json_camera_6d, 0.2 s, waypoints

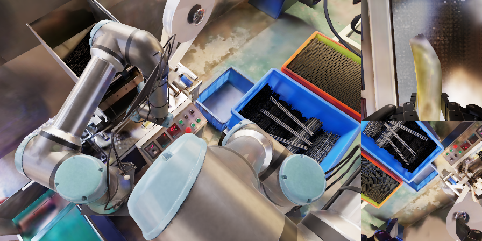R 357 -281 504, 2 -5 100, -100 0 2, 88. L -168 -26 1332, 2 43 90, -65 -68 33, 38. Camera 1191, -2 -43 -90
{"right": {"position": [0.357, -0.281, 0.504], "rotation": [-0.003, 0.999, 0.050, -1.000, -0.005, 0.024], "gripper": 0.088}, "left": {"position": [-0.168, -0.026, 1.332], "rotation": [-0.757, 0.595, -0.270, -0.653, -0.679, 0.334], "gripper": 0.038}}

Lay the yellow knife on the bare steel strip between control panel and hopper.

{"right": {"position": [0.359, -0.276, 0.516], "rotation": [0.021, 0.999, 0.034, -1.000, 0.021, 0.019], "gripper": 0.088}, "left": {"position": [-0.168, -0.026, 1.332], "rotation": [-0.756, 0.597, -0.270, -0.655, -0.677, 0.335], "gripper": 0.052}}
